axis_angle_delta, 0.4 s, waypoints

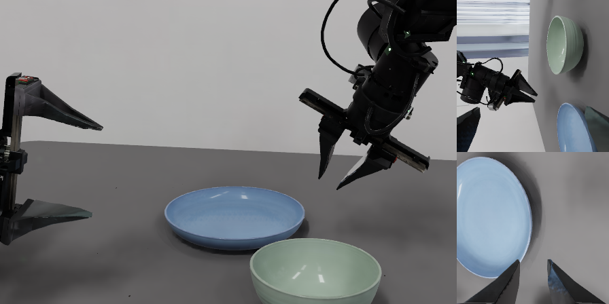R 398 -124 101, 26 42 -87, -14 -88 -46, 24. L 216 127 155, 17 -97 -19, -4 18 -98, 90. Camera -331 -111 344, 95 16 -28, 16 -99 0

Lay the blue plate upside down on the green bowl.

right position: 1.2 2.1 -2.2; rotation: -0.02 1.00 0.03 11.1; gripper: 2.4
left position: -0.3 -0.2 0.0; rotation: -0.29 -0.30 -0.91 1.7
